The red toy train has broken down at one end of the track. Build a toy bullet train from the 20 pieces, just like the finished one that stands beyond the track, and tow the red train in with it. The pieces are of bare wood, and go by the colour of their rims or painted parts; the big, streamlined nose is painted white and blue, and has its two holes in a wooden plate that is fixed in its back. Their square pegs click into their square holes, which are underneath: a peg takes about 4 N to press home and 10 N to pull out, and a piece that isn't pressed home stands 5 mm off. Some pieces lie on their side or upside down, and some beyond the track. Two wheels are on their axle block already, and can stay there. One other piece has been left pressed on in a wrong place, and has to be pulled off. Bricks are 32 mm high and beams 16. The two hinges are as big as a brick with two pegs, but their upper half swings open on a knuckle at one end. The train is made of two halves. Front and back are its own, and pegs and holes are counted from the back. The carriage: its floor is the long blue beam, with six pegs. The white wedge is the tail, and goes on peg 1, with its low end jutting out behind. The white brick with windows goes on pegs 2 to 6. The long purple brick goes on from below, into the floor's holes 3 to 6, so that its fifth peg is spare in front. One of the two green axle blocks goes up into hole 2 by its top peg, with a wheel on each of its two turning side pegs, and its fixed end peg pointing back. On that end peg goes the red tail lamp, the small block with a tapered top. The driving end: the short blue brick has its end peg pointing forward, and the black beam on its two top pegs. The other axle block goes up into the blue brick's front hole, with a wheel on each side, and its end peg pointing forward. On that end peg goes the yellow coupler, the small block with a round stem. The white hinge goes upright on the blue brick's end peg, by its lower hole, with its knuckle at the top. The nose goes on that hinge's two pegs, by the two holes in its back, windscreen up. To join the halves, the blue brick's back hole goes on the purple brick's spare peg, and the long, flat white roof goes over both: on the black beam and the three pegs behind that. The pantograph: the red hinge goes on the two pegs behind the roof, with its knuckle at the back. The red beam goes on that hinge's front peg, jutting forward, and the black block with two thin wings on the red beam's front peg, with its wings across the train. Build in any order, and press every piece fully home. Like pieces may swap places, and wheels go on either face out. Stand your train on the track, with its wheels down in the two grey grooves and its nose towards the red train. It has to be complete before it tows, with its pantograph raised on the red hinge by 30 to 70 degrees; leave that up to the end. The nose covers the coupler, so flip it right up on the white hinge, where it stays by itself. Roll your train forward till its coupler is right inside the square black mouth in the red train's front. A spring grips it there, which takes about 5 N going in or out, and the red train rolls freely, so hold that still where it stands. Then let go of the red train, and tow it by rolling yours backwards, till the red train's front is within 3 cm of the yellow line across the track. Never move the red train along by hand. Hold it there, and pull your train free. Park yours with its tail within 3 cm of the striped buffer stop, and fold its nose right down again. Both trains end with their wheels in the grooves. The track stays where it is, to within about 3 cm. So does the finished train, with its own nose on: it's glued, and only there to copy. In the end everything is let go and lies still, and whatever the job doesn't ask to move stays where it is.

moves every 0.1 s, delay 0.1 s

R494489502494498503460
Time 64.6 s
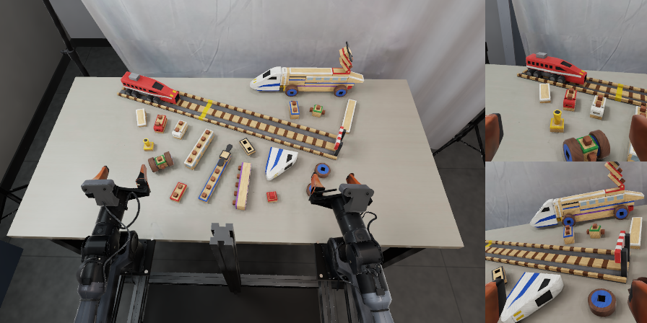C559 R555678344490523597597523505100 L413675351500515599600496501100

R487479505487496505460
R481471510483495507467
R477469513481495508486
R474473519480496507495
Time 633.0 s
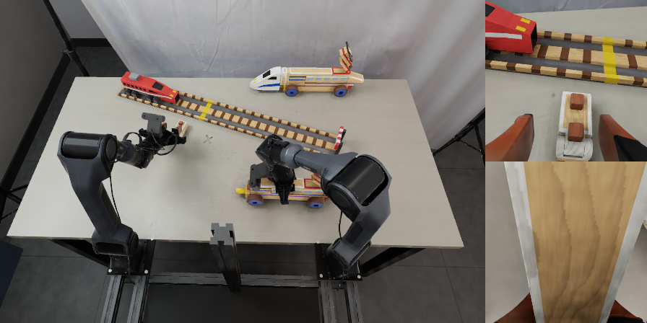C559 R529707348531595498506500600031 L433708411524550583596496474051

R506502502500497498490 L511513501500506504500
R506502502500497497490 L511513501500506504500
R506502502500497498490 L510510499500506504500
R506502502500497498490 L510507498500505503500
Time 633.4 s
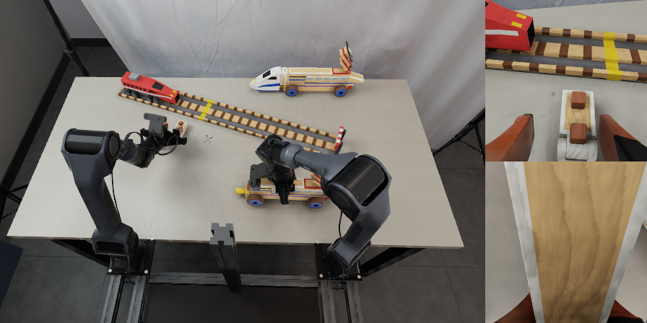C559 R529707348531595498506500600031 L433711412525551582596498472051

R506502502500497498490 L510505497500505503500
R506502502500497498490 L510505497500504503500
R506502502500497498490 L510506497500504502500
R506502502500497498490 L510506497500504502500
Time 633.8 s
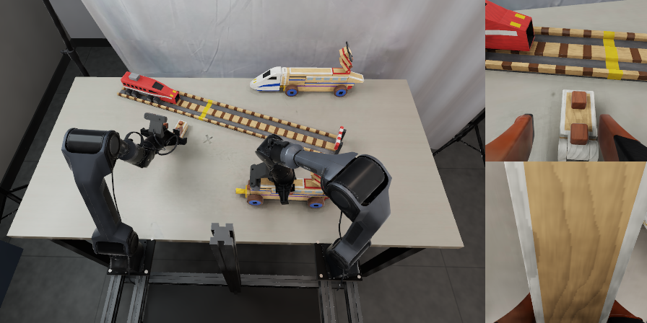C559 R529707348531595498506500600031 L433711412525551582596499471051

R506502502500497498490 L508505497500503502500
R506502502500497498490 L507503497500503501500
R506502502500497498490 L506502497
R506502502500497498490 L503502498
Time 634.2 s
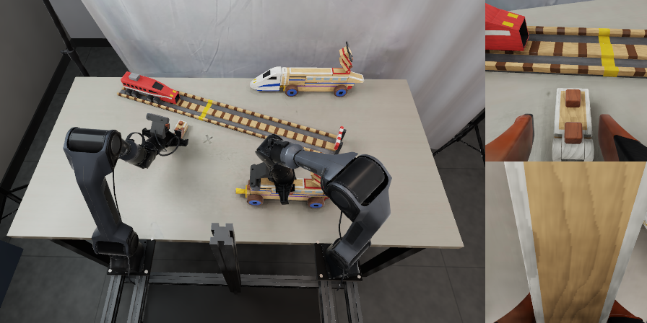C559 R529707348531595498506500600031 L434712412527551582595500469051

R506502502500497497490 L502502498
R506502502500497498490 L501502498
R506502502500497498490
R506502502500497498490
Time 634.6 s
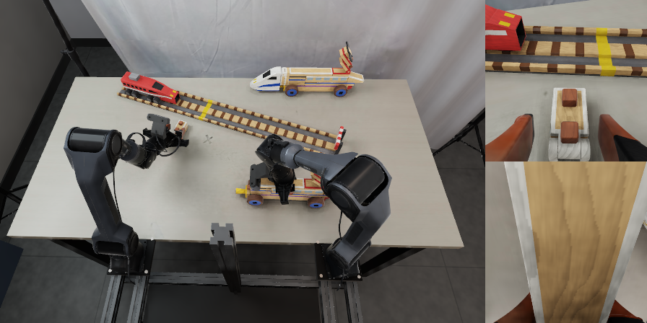C559 R529707348531595498506500600031 L435712412527551582595500468051

R506502502500497498490
R506502502500497498490
R506502502500497497490 L502503507
R506502502500497498490 L504506513
R506502502500497498490 L505507517
R506502502500497497490 L504505517
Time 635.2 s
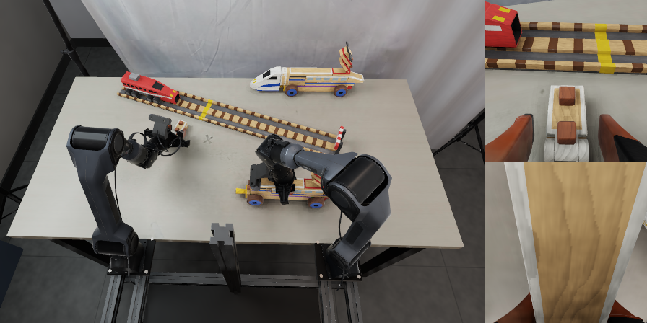C559 R529707348531595498506500600031 L436714413528551581595500467051

R506502502500497498490 L502504514
R506502502500497498490 L501502511
R506502502500497497490 L500502510
R506502502500497498490 L500502510
